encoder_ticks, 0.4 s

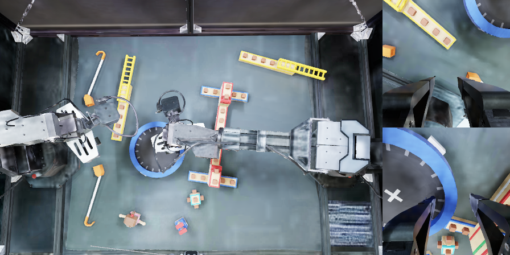R joints -6 30 -18 0 76 70, 45 29 77, 1 -1 -100, 26 -97 1, 42. L joints 16 -27 41 0 76 -15, 54 276 151, 1 0 -100, -87 -50 -1, 29. Camera 0 -7 853, 11 1 -99, 0 -100 -1
1980,2393,1847,2043,2915,2845,42,2231,1739,2512,2051,2912,1878,29

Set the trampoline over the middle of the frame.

1983,2400,1854,2044,2902,2850,43,2231,1739,2512,2051,2912,1877,30
